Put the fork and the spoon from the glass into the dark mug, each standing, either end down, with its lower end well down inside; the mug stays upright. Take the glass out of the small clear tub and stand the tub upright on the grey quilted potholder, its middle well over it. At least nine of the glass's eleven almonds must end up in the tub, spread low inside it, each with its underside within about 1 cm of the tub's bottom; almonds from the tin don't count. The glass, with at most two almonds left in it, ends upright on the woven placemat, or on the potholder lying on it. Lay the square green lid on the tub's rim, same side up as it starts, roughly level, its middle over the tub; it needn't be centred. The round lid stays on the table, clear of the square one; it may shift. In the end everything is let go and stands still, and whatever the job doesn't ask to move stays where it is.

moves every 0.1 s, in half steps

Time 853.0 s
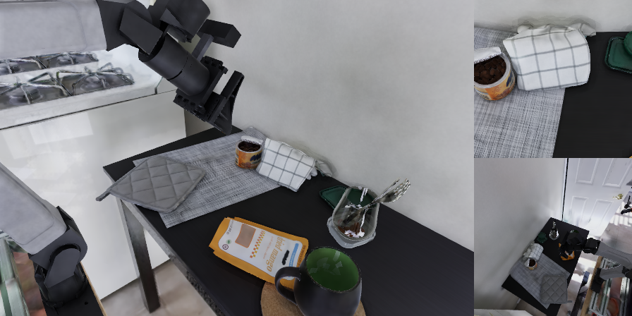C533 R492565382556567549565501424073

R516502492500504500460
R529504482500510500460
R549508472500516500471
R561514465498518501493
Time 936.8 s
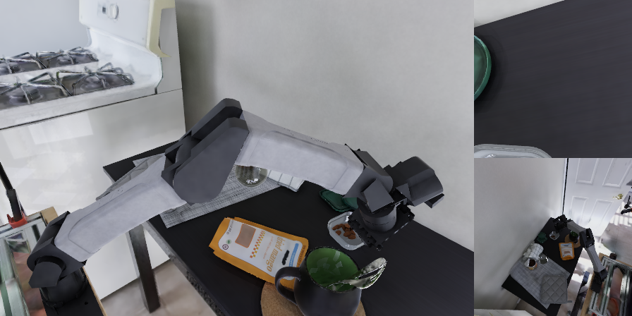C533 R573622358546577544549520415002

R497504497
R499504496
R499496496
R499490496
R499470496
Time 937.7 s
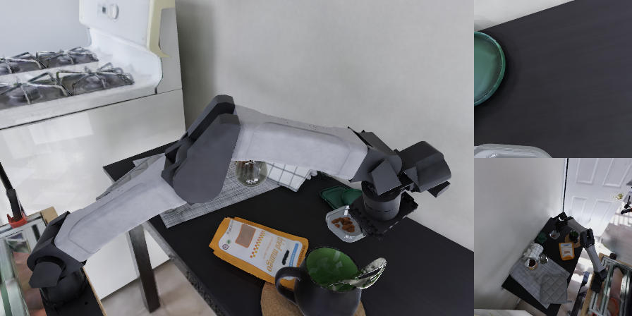C533 R571615358542580543547521414001

R517448500500500489499
R508476499
R504482500
R506480500
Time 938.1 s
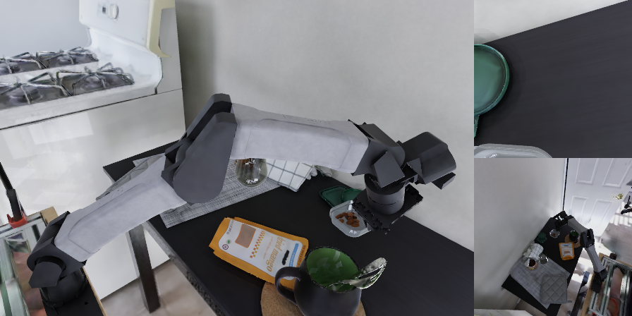C533 R572611358544578543548520415001

R506480500
R508482499
R506488500
R502490499
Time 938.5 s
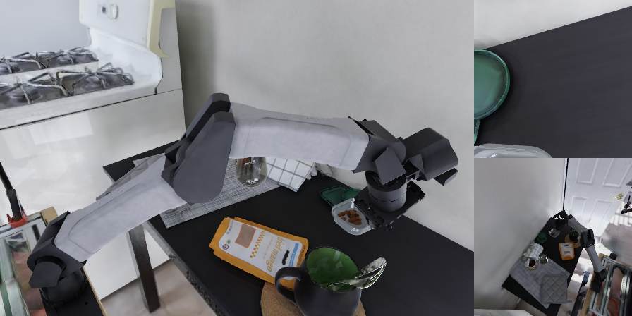C533 R573609358546578543548519414001

R500494500
hold
R500496500
R500496500
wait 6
R485490506500496500499
R468484511500494500499
R446476517500490500499
R437466525501488497499
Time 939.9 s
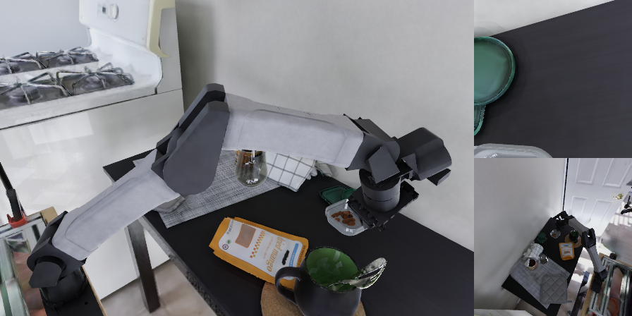C533 R568608357544579543549519415001

R428456535503486497499
R422456542503484497499
R416462544504482499499
R415468542504480500499
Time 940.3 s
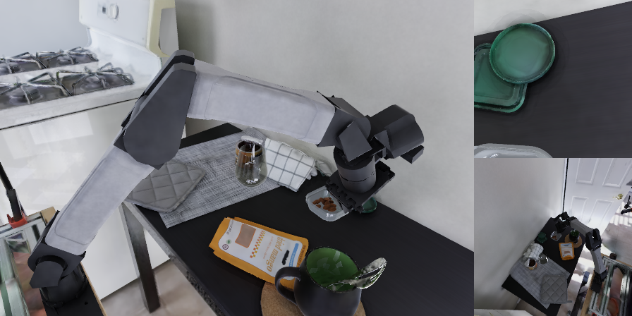C533 R557601361543578546555518418001

R413474541504480500499
R413476541504480500499
R412478543504480500499
R412480545504480500499
